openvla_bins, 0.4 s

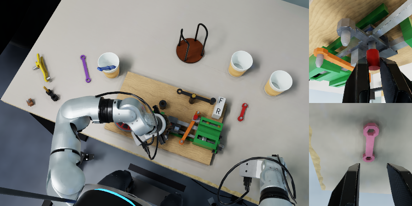R 356 224 863, 34 37 86, 21 -93 31, 27. L 45 69 894, 44 9 90, -42 -86 30, 13. Camera 944, 0 -33 -94

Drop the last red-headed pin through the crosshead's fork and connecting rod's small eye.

128 128 128 128 128 128 83 128 130 134 128 128 128 0
